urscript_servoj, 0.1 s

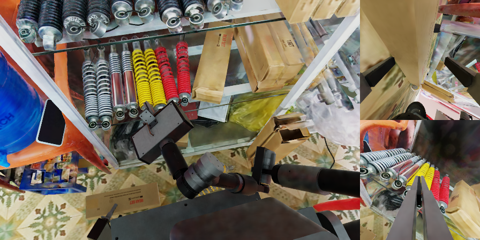R joints -63 110 28 -116 -40 96 8, 455 51 614, 93 16 -33, 30 -85 43, 0. L joints -51 -76 102 -87 -142 26 46, 269 293 63, 76 -52 -38, 43 -3 90, 82. Camera 93 44 1210, 44 -11 -89, -24 -97 0
servoj([-1.1010, 1.9136, 0.4962, -2.0262, -0.6962, 1.6738, 0.1406]) # right
rq_move(255) # right
servoj([-0.8868, -1.3279, 1.7818, -1.5195, -2.4789, 0.4586, 0.7954]) # left
rq_move(0) # left

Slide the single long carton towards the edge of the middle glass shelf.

servoj([-0.8638, -1.3193, 1.7791, -1.5460, -2.4810, 0.4502, 0.7935]) # left
rq_move(1) # left
